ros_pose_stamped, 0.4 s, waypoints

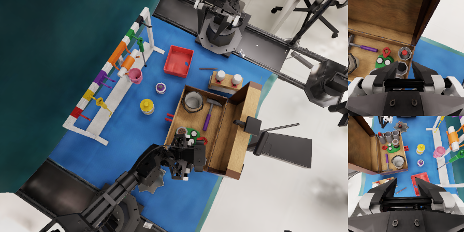R 3 -254 280, -1 70 -71, 100 2 1, 49. L -161 135 135, -51 -25 -82, -44 90 0, 35. Camera -118 201 891, 12 -22 -97, -87 -49 0
right_pose: {position: {x: 0.0032, y: -0.2538, z: 0.2799}, orientation: {x: -0.648, y: -0.660, z: -0.270, w: 0.269}}
right_gripper: {position: 0.0493}
left_pose: {position: {x: -0.1609, y: 0.1347, z: 0.1354}, orientation: {x: 0.216, y: -0.930, z: 0.067, w: 0.291}}
left_gripper: {position: 0.0350}

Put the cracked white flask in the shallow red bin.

right_pose: {position: {x: 0.0033, y: -0.2538, z: 0.2799}, orientation: {x: -0.648, y: -0.659, z: -0.270, w: 0.269}}
right_gripper: {position: 0.0503}
left_pose: {position: {x: -0.1944, y: 0.1173, z: 0.0866}, orientation: {x: 0.216, y: -0.929, z: 0.069, w: 0.293}}
left_gripper: {position: 0.0357}
